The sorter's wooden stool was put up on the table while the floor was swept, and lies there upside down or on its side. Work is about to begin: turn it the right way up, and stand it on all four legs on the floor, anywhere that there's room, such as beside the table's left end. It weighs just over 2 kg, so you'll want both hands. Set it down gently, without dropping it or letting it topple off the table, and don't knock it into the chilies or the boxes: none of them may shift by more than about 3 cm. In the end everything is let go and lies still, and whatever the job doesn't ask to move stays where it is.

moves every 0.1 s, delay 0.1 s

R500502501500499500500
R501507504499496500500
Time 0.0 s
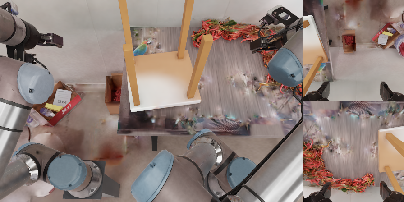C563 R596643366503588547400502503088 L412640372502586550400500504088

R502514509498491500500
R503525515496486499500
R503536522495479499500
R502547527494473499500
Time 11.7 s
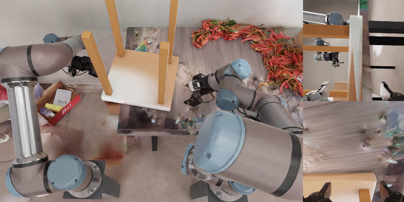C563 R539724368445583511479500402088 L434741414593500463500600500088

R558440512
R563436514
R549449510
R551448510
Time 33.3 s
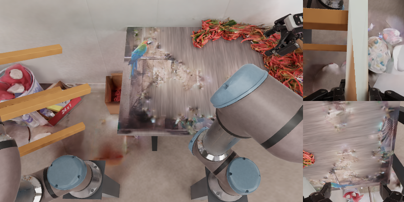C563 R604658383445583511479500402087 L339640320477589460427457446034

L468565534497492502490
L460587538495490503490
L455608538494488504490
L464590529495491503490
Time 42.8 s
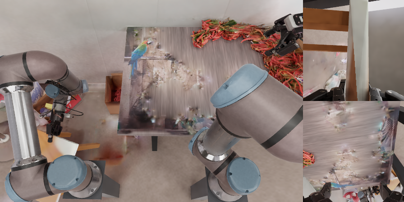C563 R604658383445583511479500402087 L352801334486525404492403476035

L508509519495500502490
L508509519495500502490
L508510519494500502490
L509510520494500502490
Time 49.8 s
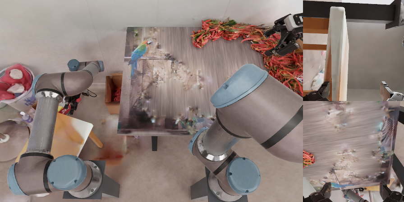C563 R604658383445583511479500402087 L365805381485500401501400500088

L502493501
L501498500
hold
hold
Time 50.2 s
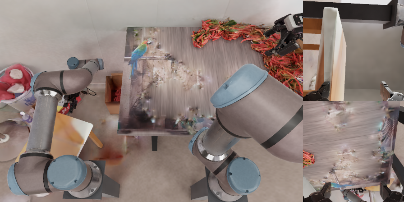C563 R604658383445583511479500402087 L365802382485499401501400500088

hold
hold
hold
hold
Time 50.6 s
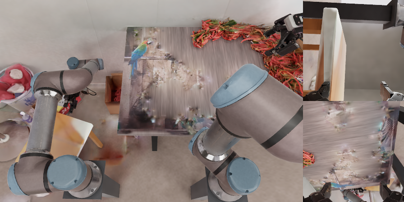C563 R604658383445583511479500402087 L365802382485499401501400500088

hold
hold
hold
hold
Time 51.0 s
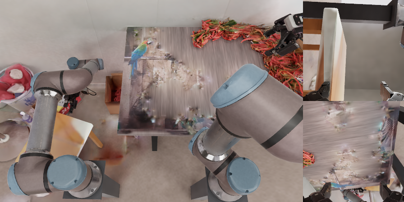C563 R604658383445583511479500402087 L365802382485500401501400500088

hold
hold
hold
hold
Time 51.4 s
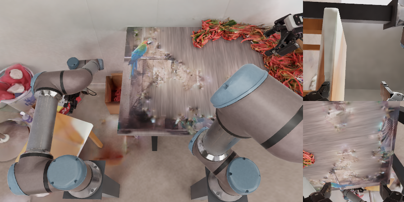C563 R604658383445583511479500402087 L365803382485499401501400500088

done
